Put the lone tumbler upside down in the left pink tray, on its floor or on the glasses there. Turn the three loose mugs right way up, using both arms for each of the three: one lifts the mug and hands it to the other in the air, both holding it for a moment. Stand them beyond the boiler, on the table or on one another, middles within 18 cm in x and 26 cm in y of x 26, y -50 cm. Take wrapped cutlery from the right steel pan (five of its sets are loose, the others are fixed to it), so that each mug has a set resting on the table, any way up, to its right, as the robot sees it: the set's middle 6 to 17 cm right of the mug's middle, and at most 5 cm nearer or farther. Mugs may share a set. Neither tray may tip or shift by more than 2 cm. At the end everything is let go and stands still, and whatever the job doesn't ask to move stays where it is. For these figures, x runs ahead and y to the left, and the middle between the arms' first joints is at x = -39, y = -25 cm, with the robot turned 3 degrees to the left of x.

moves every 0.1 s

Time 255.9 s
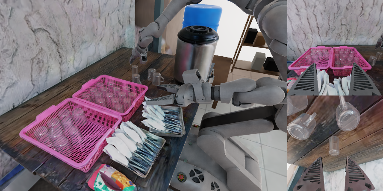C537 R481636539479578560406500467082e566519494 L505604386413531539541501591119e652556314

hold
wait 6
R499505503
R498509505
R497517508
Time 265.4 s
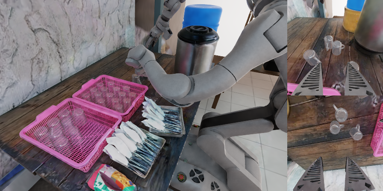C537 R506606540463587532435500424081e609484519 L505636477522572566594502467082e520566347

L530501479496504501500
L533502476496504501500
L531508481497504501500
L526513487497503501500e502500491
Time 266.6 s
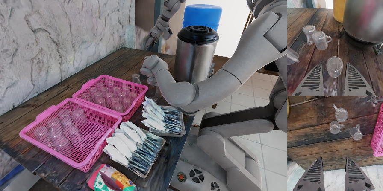C537 R506606540463587532435500424081e609484519 L523654474524576560592501461077e524573346

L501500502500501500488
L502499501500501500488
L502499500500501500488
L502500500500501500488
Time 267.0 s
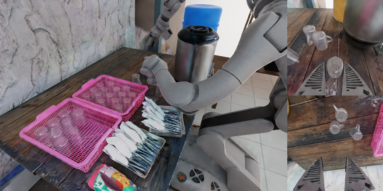C537 R506606540463587532435500424081e609484519 L524654474524576560592501461059e524573347

L502500500500501500488
L501499500500500500488
L500499500500500500494
L500500500500500500494
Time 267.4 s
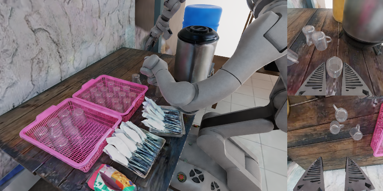C537 R506606540463587532435500424081e609484519 L524654474525576560592502460056e524573347

L500500500500500500494
L500500500500500500504
L500494500
L500487500
L499474500
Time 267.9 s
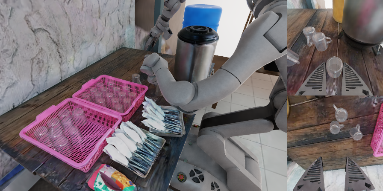C537 R506606540463587532435500424081e610484520 L524650474525576560592502460056e523571346

Re508514511 L500464500
R500500496e507516512 L498454499
R504504493499502499500 L496448496
R501503479501502498500 L487450489
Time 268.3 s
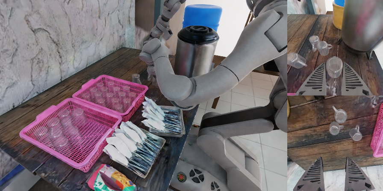C537 R507606538464588532434501425081e610487521 L522632473525576560592502460056e520565344

R500504468502503498500 L481454481500498500500
R501507452502505497500e474503490 L470465470500495500500
R503508442502506496500e464503483 L464476463500493500500
R505511438502506495494 L459489456500488500500
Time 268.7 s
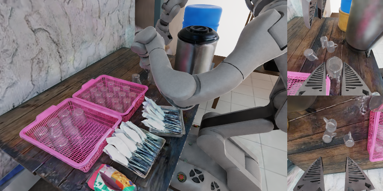C537 R507609517471589537428505431080e598488516 L509618461519576563595503468056e520558334

R504511437503506494494 L459497453499486499500
R504512436503505495488 L458506450498484498500e517489461
R504512436502503496488 L456507450499483499500e520490463
R505511436501497497488 L454508449499483500500
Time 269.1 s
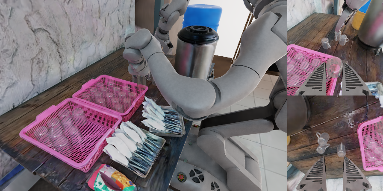C537 R508613491479589540425511435062e582490503 L490617442504576565600503491056e526554319

R506510436500492498488e476498465 L458509450499483499500
R509510435498487499488e483493469 L458508450499483498500
R505507434498482501489 L459509450499483498500
R507507435497481501494 L457509450499483499500
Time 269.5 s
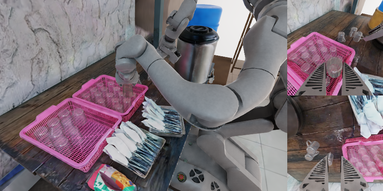C537 R511618464473591532439510422043e574489491 L471617423488575565599503515056e534552310

R507507435497480502500 L458510451499483498500
R508508435497480501500 L458508451500483498500
R509508434497480501500e490499472 L457506452500482499500
R509508435497481501500e491500471 L457507452500482499500
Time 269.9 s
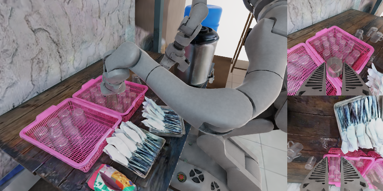C537 R513622438464591519462504408042e570490482 L452619403473576559592503539056e538551305

R508507438498482501500 L458506453500483498500
R506505450498485501500 L463505459500485498500
R505504459498488501500 L465501464500487500500
R503501474498492501500 L473500474501490501500
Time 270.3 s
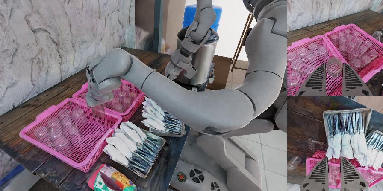C537 R515624420460591509480501402042e567491475 L437620388463576553583501556056e538552305

R502500485499496500500 L481500482500493500500
R501498493 L492501491500497500500
R499497495e498505504 L496499497
R499497497e499505505
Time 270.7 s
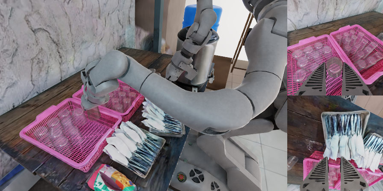C537 R516625418460591508482501402042e567492474 L434620384460576552580501559056e538552305

R499497497
R499496497
R498496497
R499497498
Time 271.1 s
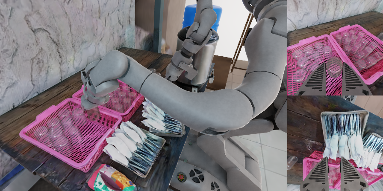C537 R515625417460591508482501402042e566493475 L434620384460576552580501560056e538552305

hold
hold
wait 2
R499504500 L500505500
R497507501 L500511500
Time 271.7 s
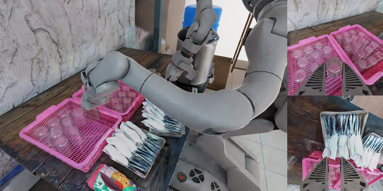C537 R515625417460591508483501402042e566494475 L434621385460575552580502560056e538553305

R494514502500502500500 L500523499
R491519501 L501532499
R489524501500502500500e491526500 L503543500
R488527502e491530502 L503548501
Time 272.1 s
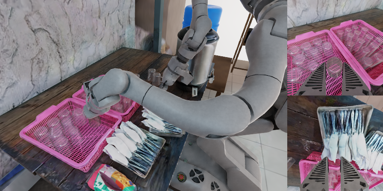C537 R511632417460591508481501402042e564501474 L433634384459575552580502560056e539557307

R491527503 L503544501
R492523502 L502539501
R493518501 L501529501
R494516501e496522505 L502521501
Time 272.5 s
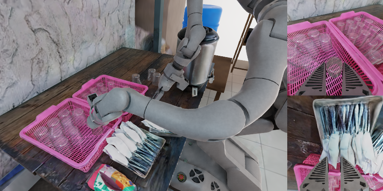C537 R508640418460591509480501402042e561508474 L434648384460575552580502560056e540563309

R496512501e497521507 L501512500
R499509501 L502508500
R499504500500501500494 L501504500
R499502501500501500494 L501503500
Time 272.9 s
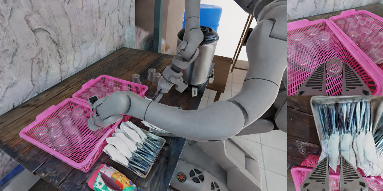C537 R507643418460591509480501402038e561513476 L434650384460575552580502560056e540564309

R499502501500501500488e500509506 L501502500
R499501501500500501488e500509506
R500501500500500500488
R500500501500501500488
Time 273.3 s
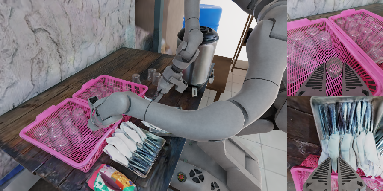C537 R507644419460591509480501402018e561515477 L434651384460576552580502560056e540564309

R499500501500501500489
R499500500500500500492
R500500500500500500492
R500500500500500500493
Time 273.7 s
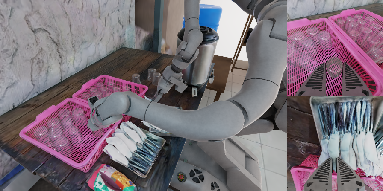C537 R507644419460591509480501402013e561515477 L434651384460576552580502560056e540564309

R500500500500500500495
R500497500500500500495 L500500500500500499518
R500493500500500500504 L500499500500500500518
R500482500 L501492499500500500512
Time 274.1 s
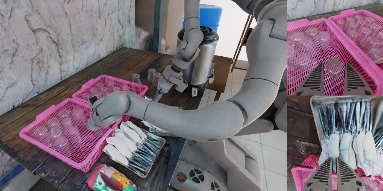C537 R507642418460591509479501402013e561514478 L434650384460576552580502559071e540563309

R499473501 L503487497
R498463504e507478512 L505475494
R498455507e509472513 L508467494
R496457519500501500500 L510456491
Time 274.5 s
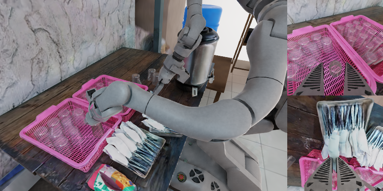C537 R507627420460591509480500402013e564506482 L434638382459575552580502560072e541559306

R493460529500502501500 L511449490
R491472544500504501500 L513453497499503500500
R490483555500504500500 L516458506499505501500
R489491564500504500500e525479532 L519471523498510503500
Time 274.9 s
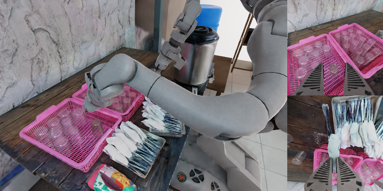C537 R505619438461592511475500403013e572497494 L439619383460575553583505555072e543551302

R488493565500505500500e527481529 L521483536497514504500
R487493566500505501500 L522493551497518507520
R486494566500504501500 L520498559497520510520
R488494566500505500500 L522502565498522509511
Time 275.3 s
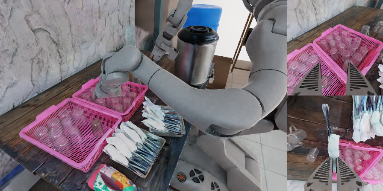C537 R501618465462592513469501405013e583492506 L449620403468575558594515532091e539550304

R488494566500505500500 L521500566498522509500
R487495566499505501500e522492516 L519496566498522510500
R488495566499505501500e519493513 L519495567498522510500
R489493566500505501500 L519495568499519508500
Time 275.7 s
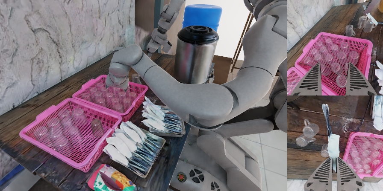C537 R497617492463592515462500407013e591491513 L458623428478575563596528501092e530553314

R492496566500505500500 L519495568500517506500e477515537
R499501566500506500500 L519496568500511502500
R504505565500507500500 L522498569501505497500
R511510563499508499500 L521497568502499492500
